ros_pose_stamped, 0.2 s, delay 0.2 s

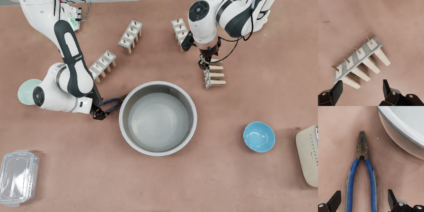R 481 -253 34, -17 43 -89, 90 43 3, 83. L 310 260 139, -3 30 -95, -80 56 20, 73. Camera 830 29 1042, -32 -2 -95, 2 100 -3
right_pose: {position: {x: 0.4814, y: -0.2526, z: 0.0342}, orientation: {x: -0.514, y: -0.825, z: -0.139, w: 0.190}}
right_gripper: {position: 0.0828}
left_pose: {position: {x: 0.3099, y: 0.2603, z: 0.1385}, orientation: {x: -0.445, y: 0.882, z: 0.144, w: 0.056}}
left_gripper: {position: 0.0733}

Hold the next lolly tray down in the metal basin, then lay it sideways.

right_pose: {position: {x: 0.4994, y: -0.3454, z: 0.0703}, orientation: {x: -0.586, y: -0.762, z: -0.169, w: 0.218}}
right_gripper: {position: 0.0351}
left_pose: {position: {x: 0.2800, y: 0.1451, z: 0.1529}, orientation: {x: -0.095, y: 0.969, z: 0.221, w: -0.058}}
